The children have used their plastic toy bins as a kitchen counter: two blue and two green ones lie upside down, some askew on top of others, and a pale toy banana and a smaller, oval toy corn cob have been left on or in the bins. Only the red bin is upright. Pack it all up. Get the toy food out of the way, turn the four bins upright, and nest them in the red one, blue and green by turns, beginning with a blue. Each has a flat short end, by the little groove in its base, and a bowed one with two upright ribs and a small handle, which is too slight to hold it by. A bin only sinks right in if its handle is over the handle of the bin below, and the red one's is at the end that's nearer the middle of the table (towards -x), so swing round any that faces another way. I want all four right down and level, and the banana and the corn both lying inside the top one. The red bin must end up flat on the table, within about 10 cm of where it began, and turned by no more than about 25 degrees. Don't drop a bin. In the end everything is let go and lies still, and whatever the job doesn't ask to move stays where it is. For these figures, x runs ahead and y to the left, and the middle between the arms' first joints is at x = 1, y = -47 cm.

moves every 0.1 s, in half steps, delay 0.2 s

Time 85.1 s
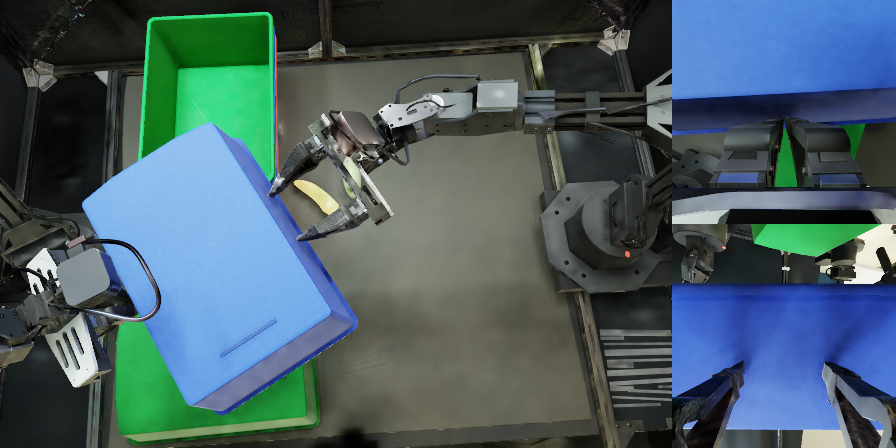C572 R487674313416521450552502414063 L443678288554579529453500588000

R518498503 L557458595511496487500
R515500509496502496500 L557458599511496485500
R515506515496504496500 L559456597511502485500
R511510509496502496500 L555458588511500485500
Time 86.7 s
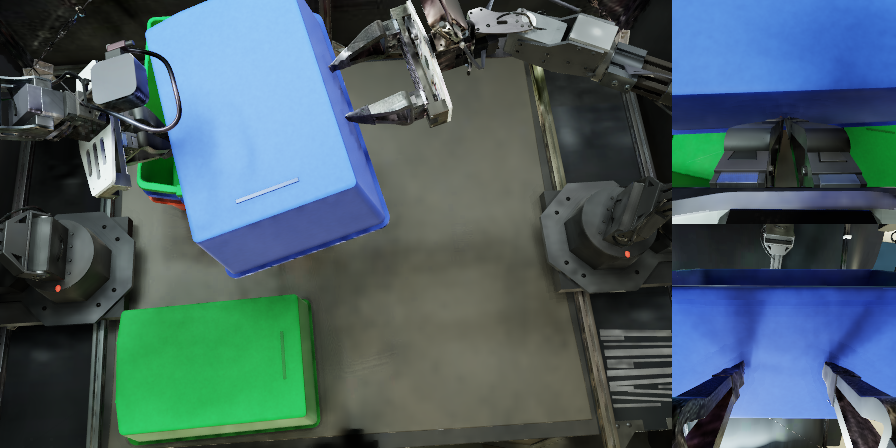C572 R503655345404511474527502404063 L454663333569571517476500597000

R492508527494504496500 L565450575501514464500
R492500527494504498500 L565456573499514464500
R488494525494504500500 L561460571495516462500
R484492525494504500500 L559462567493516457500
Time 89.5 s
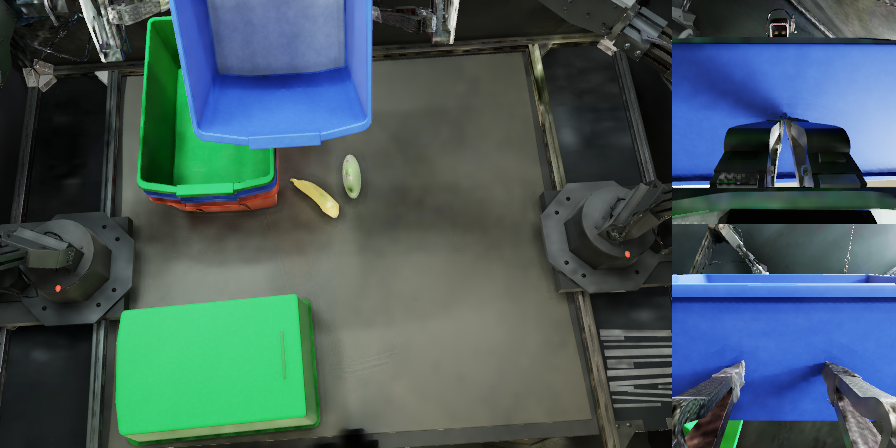C572 R508640374400500494496426568063 L458642369600498508507574433000

R465526461403490489500 L535514485398518494500
R465530463415488490500 L535510483410518495500
R449550462451490486500 L513528481446516500500
R431576461479490482500 L493546481476514504500
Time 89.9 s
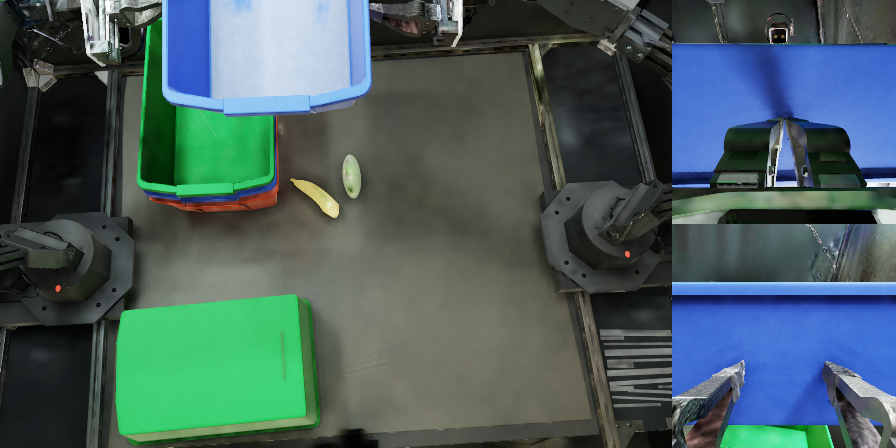C572 R508640374400498496496492600063 L458643370600500508508508401000

R433574461495488484500 L493540485490512503500
R428582470497490484500 L482540495492510503500
R424586472499490484500 L474542498496508504500
R428576472499492486500 L476538500496508502500
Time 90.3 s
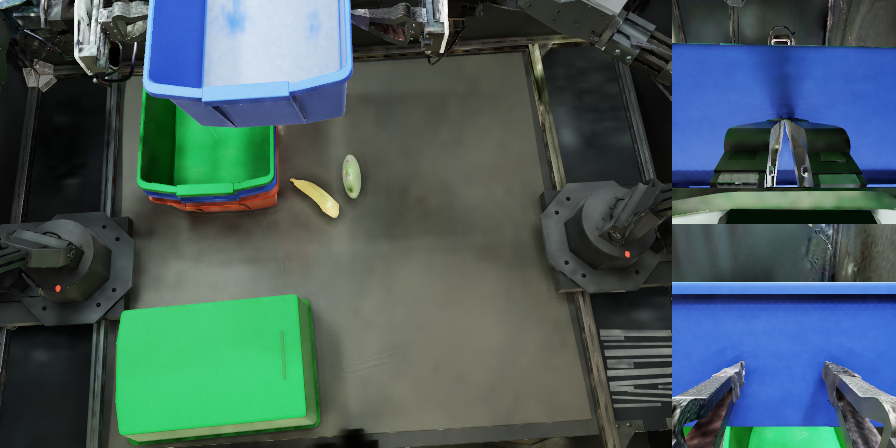C572 R503645373400501496496500600063 L454650369600505506506500400000

R426570472499490488500 L474538502496508502500
R422568474499490490500 L470544504496510502500
R428556472499490492500 L476540502496510502500
R426556470499492492500 L474542504496510502500
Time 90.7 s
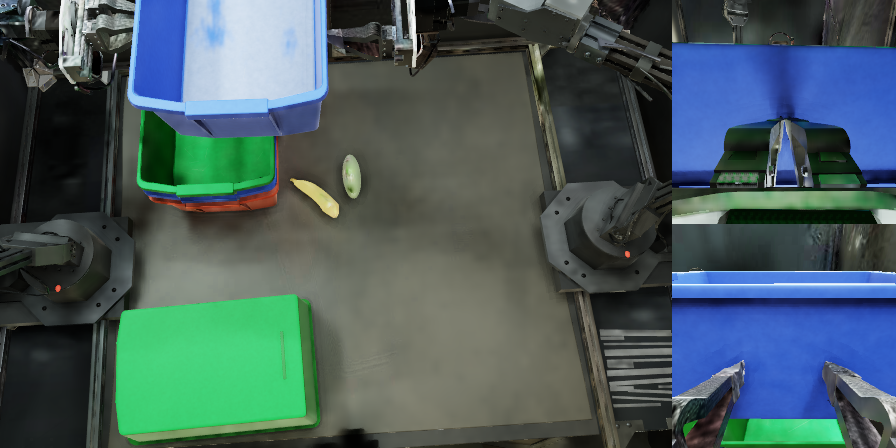C572 R495656374400508496496500600063 L445658370599510507507500400000

R422552470501492492500 L469548506496510502500
R428550470501490492500 L478538504496510500500
R428550468500490494500 L477544506496510500500
R426558468501490492500 L475552506496510502500
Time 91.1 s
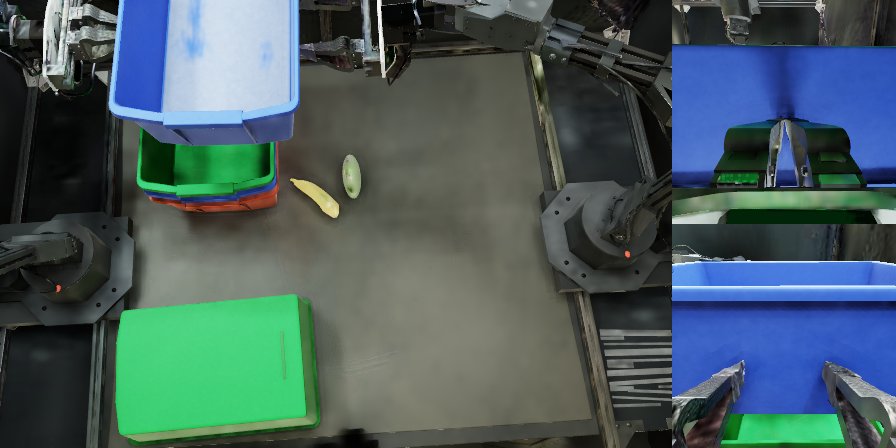C572 R486665376401513496496500600063 L437666371598516507507501400000

R432548465500490494500 L482542505496510500500
R439544461500490494500 L490542503496510500500
R443540460502488496500 L496542504496510500500
R447538458502488496500 L498540502496510498500
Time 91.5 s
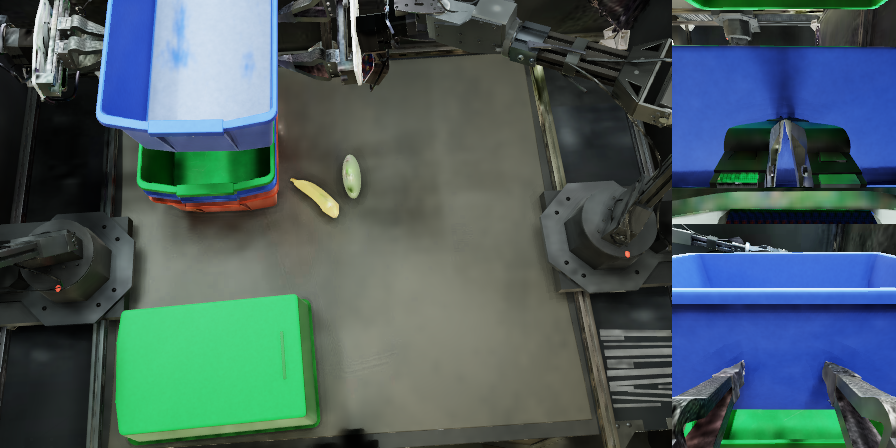C572 R479675378402518496496501600063 L429675373597521507507501400000

R451528456500490496500 L504532498494510498500
R457520453500490498500 L512526497494510496500
R464518451502490498500 L516522495496510496500
R468510451502488500500 L520520496496512494500
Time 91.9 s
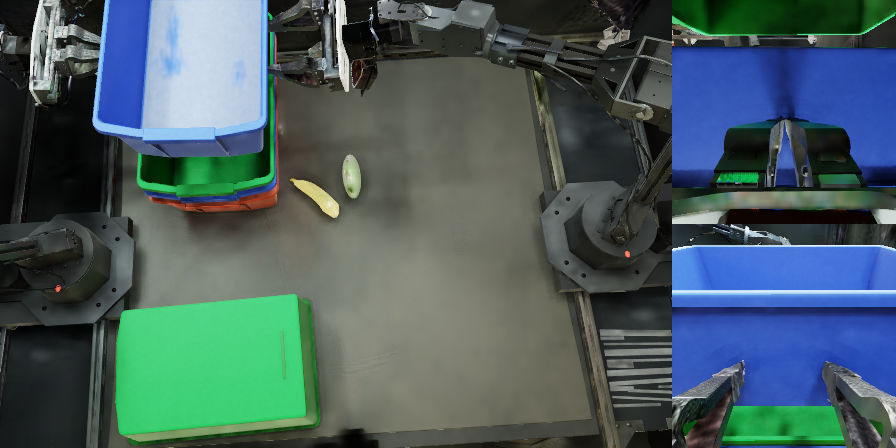C572 R475683379403522496496501600063 L425683374596525508508501400000

R470508452502488500500 L522514496496512494500
R470506452500490500500 L522512496494510494500
R470504452502490500500 L524510496496510494500
R470506452502490500500 L524510496497510492500
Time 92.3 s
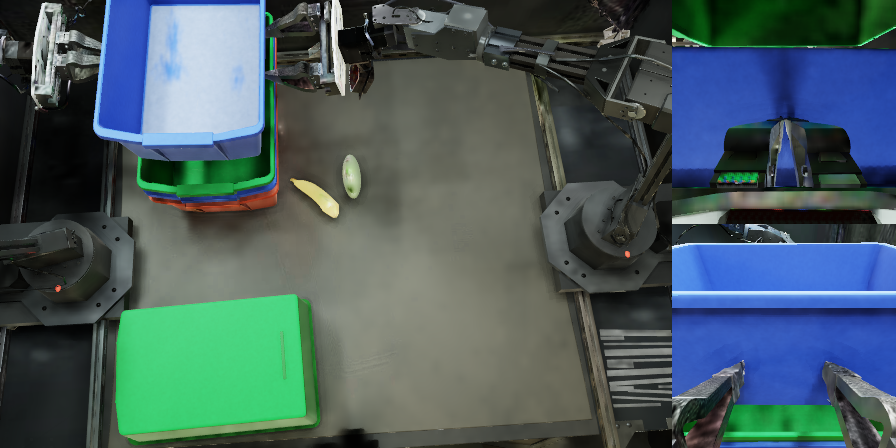C572 R474686379403524495495500600063 L424686374596527507507501400000

R470506450502488500500 L524512496497510492500
R470502450502490502500 L525506494497510492500
R472496448500490502500 L527502494497510492500
R472494448500490502500 L527498494497510492500
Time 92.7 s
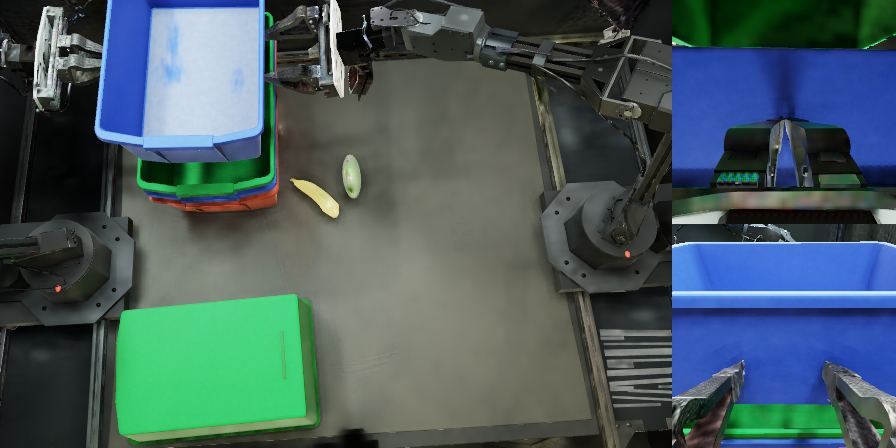C572 R473688379403525495495500600063 L423688374596528507507501400000

R474496448500490502500 L529498494497512492500
R474496448500490502500 L529496492497512492500
R474494448500490502500 L529496494497512492500
R474494448500488502500 L529496494497512492500
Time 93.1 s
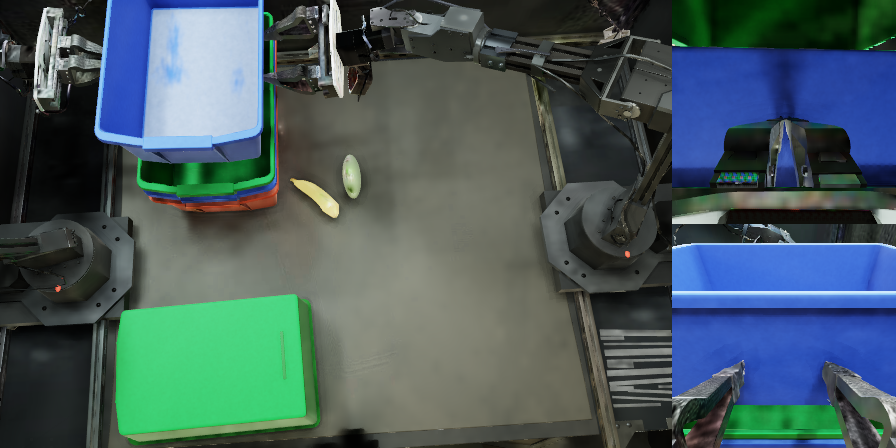C572 R473688379403525496496500600063 L423689375596528508508501400000

R474494448500490502500 L529496494497512490500
R474496448500490502500 L529496494497510490500
R474494450500490502500 L529494494497510490500
R474496448500488500500 L529494492497512490500
R474494450502490502500 L529492492497512492500
R474494450502490502500 L529494494497512492500
R474494450500490502500 L529492492499512490500
R474496448500488502500 L529492492499512490500
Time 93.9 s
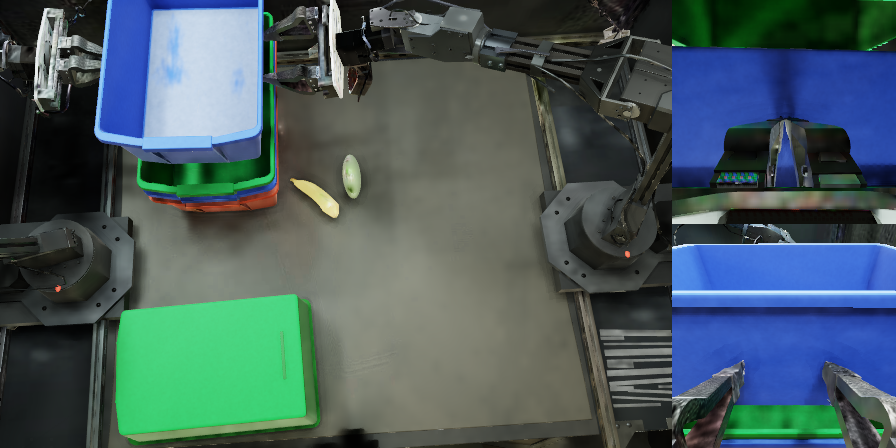C572 R473688379403525496496500600063 L423689375596528507508500400000

R474494450500490502500 L529492494499510490500
R473502454500490502500 L524506498497510490500
R471510458498490502500 L522516500495510490500
R471522458498488502500 L522530500495510490500
R473534456498488502500 L524536498495510492500
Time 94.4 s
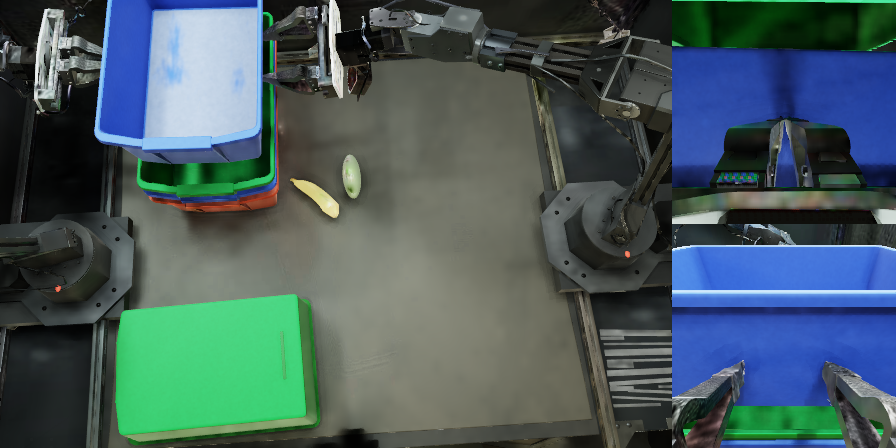C572 R473688379403525496496500600063 L423690375596528507507500400000

R475538454498488502500 L526540496495510492500
R478546450498488502500 L529540494495510492500
R478546448498488502500 L529540494497510492500
R478548446498488500500 L529542492495510492500
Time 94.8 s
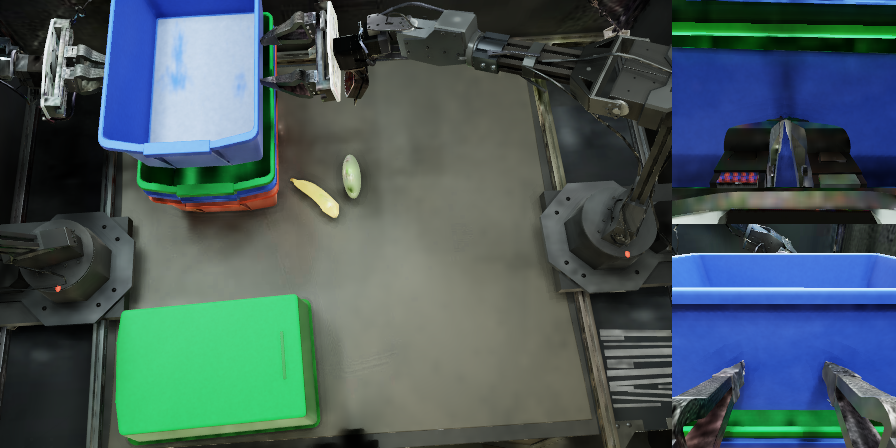C572 R472693380403524495495500600063 L422697375596528507508499400000

R478548446498488500500 L529542490495510492500
R478548444498488500500 L529540492495510492500
R480540450498490500500 L529530492497508492500
R483530457498490500500 L527520494497508492500
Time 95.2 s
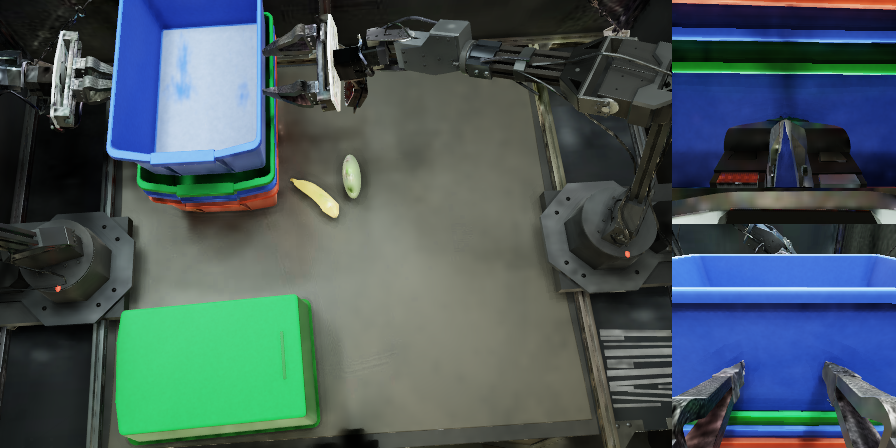C572 R472702380403524495495500600063 L422705375596529506507499400000

R485520459498490500500 L524512496495506492500
R487514463498492500500 L520506498496506494500
R488512467498492498500 L520502498496506494500
R490510469500492498500 L520502498496506494500
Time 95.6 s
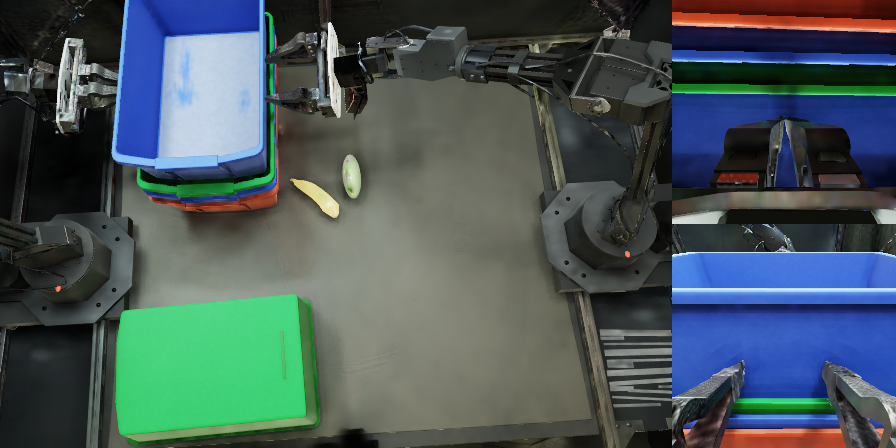C572 R472705380403524495495501600063 L422708375596529507507499400000

R490512471500494498500 L518502497496506494500
R492510473500494498500 L516500499496504494500
R492510475 L516500499496504494500
R494514477 L514504497496504496500
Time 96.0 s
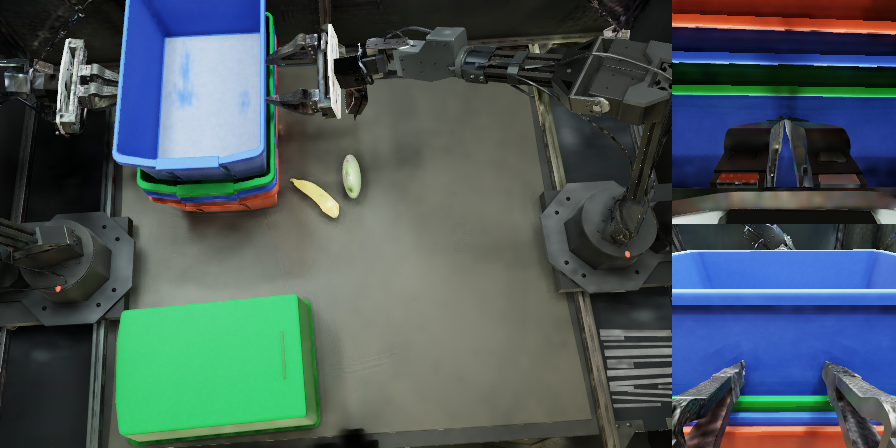C572 R472706380403525495495501600063 L422708375596529506507498400000

R498512480500496498500 L514502497
R497510482 L514502497498504498500
R499510482 L510500497
R501506482502498500500 L508498497500504496500
R504502480 L504498496
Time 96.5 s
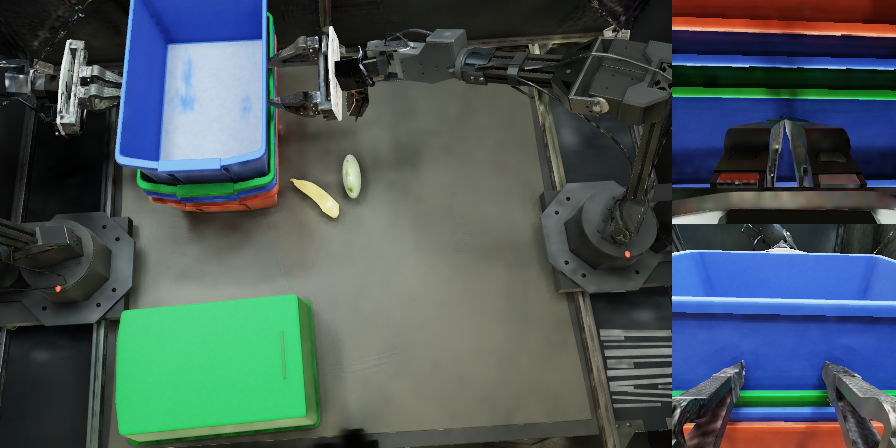C572 R473707380403525495495501600063 L422709374595530506507499400000

R505500482 L502496496500502496500
R509490481 L498496498
R513488481 L494498500
R515480483 L492492501
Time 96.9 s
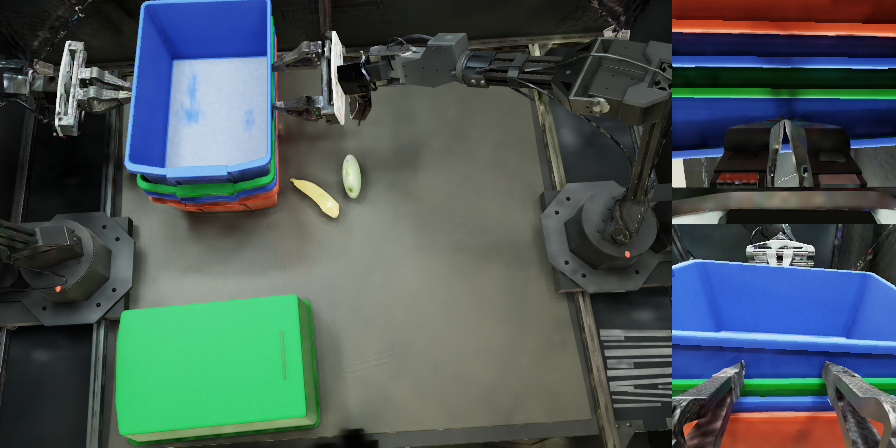C572 R474710379404526496496501600063 L421709373595531505505499400000

R517486489 L488488503
R517466491 L488468505
R520450498 L485446507
R514458499 L489456511
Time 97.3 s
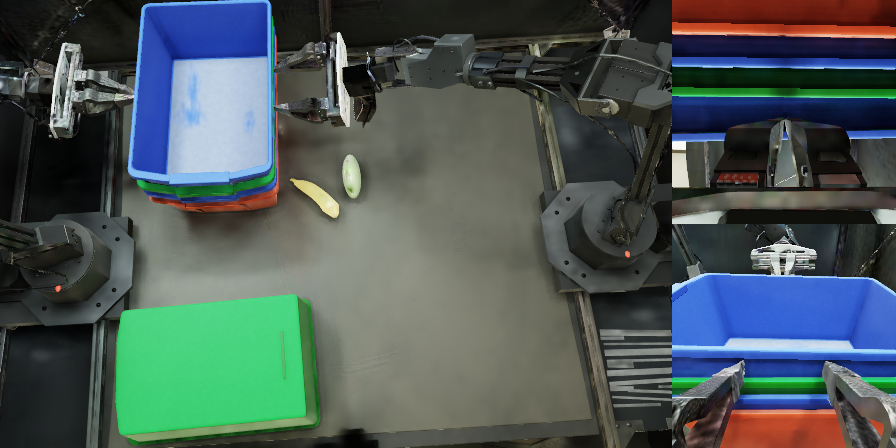C572 R476707377403525494494501600063 L420707372595531504504499400000

R510476503 L493480512
R506492506 L495492514
R504494506 L497496514
R505494508 L497496514
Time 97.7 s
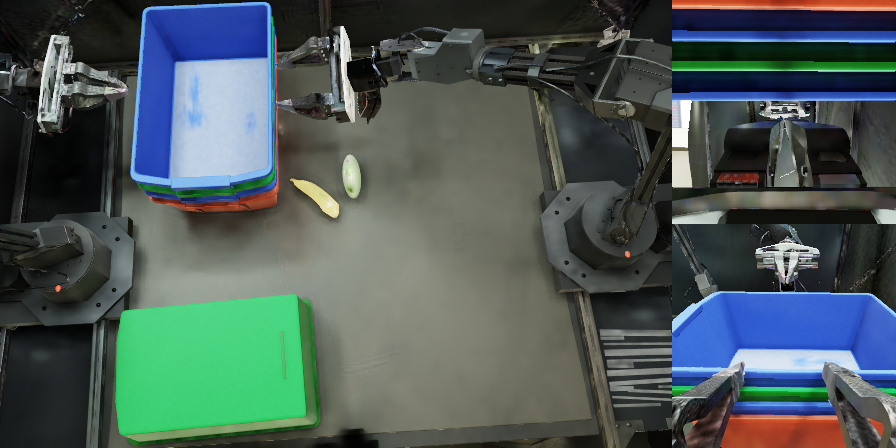C572 R477702376403525493494501600063 L419702371595530503504499400000

R504492506 L497496514
R503494508 L497500512
R502498504 L499500508
L500498504
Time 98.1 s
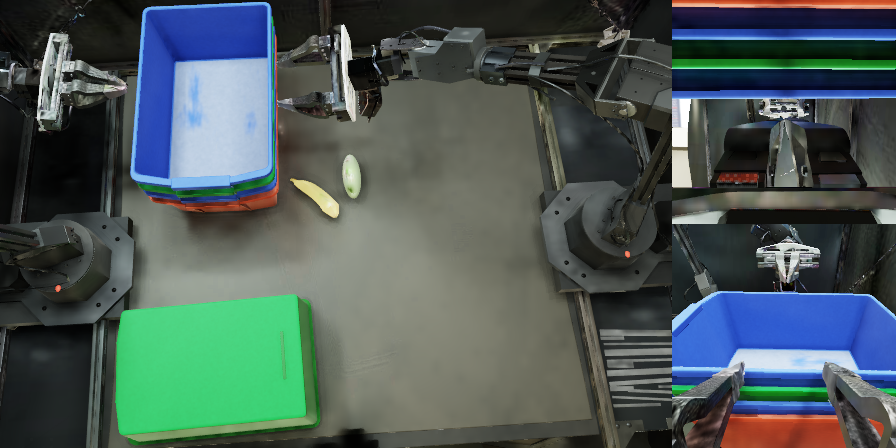C572 R478702377403525494494500600063 L419702373596529504504499400000

hold
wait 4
R501494492506496500500 L507496490504506504500
R503494486510492501500 L513492481507512509500
R506492478516488499500 L525484466515520513500
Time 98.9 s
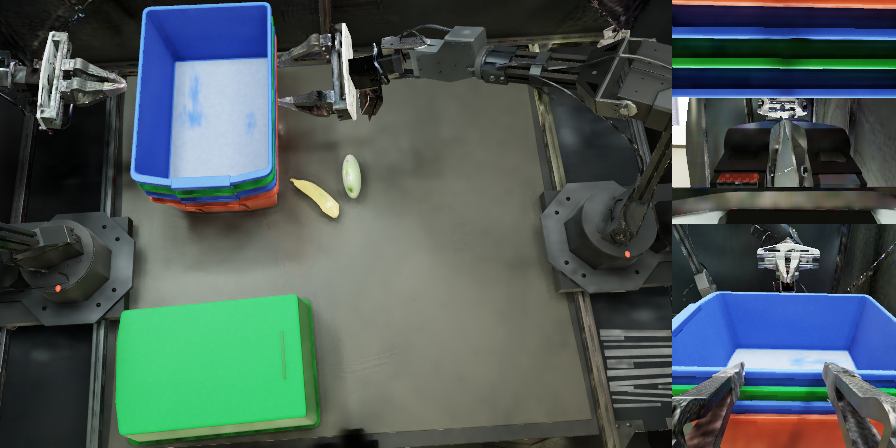C572 R478701377403525494493500600063 L418702373596529504505499400000

R506494470520484498500 L534480452519526515500
R511494463526480496500 L539474439523532520500
R513498455531476494500 L539474433524534522500
R514500451533474494500 L540478427526536524500
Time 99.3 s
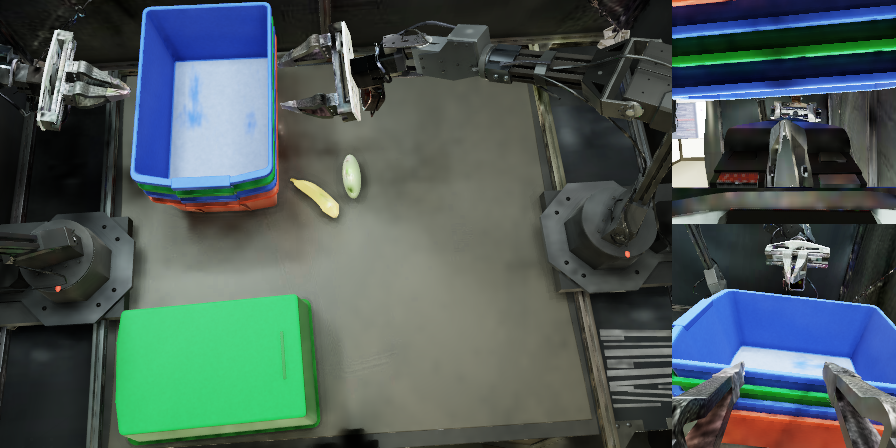C572 R479699374404526490487491599063 L422699368593536497494507400000

R514506447533474492500 L540482425524538524500
R514510441533474492500 L538488423524538524500
R515516439533474492500 L534492422526538524500
R515520439533474490500 L532496422526538522500
